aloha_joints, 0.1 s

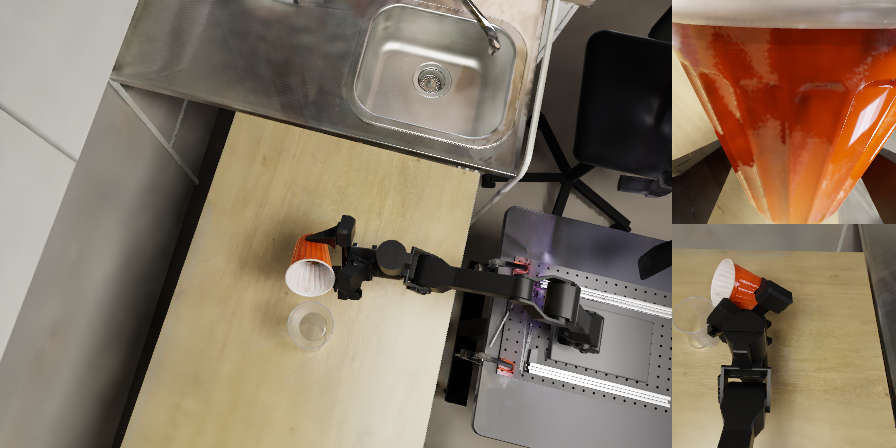R joints -3 125 94 22 -6 -51, 649 -11 155, 99 7 -16, 16 -64 75, 77. Camera 560 159 1186, 5 -23 -97, -97 -23 0
[-0.045, 2.190, 1.639, 0.389, -0.109, -0.889, 0.89]

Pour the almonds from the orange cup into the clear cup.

[-0.047, 2.186, 1.637, 0.393, -0.110, -0.886, 0.88]
